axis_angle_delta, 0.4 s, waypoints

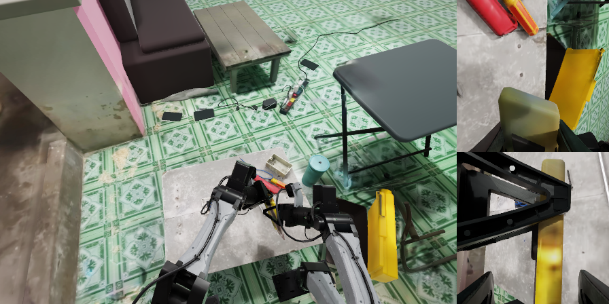R 227 -142 155, 48 65 -59, 5 -69 -72, 61. L 282 -143 152, 0 -71 -70, 0 -70 71, 35. Camera 77 51 893, 49 -13 -86, -26 -96 0

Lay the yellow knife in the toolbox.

right position: 0.0 -0.4 -0.6; rotation: -0.22 0.63 -0.74 3.6; gripper: 0.0
left position: 0.0 0.0 0.0; rotation: 0.88 0.32 0.35 0.1; gripper: 0.0
